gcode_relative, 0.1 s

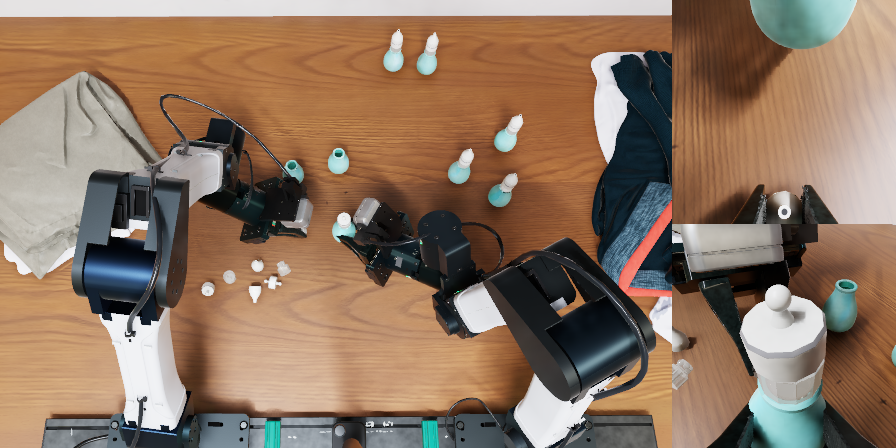R 306 7 70, 47 80 -36, 86 -51 -1, 27. L 326 82 21, -15 -73 -67, -98 19 1, 18. Camera 24 30 908, 33 -1 -94, 0 -100 1

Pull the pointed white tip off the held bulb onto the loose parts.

T1 G91 G1 X0.0 Y0.0 Z0.0 A0.0 B0.0 C0.0 S16.5
T2 G91 G1 X0.0 Y0.0 Z0.0 A0.0 B0.0 C0.0 S7.7
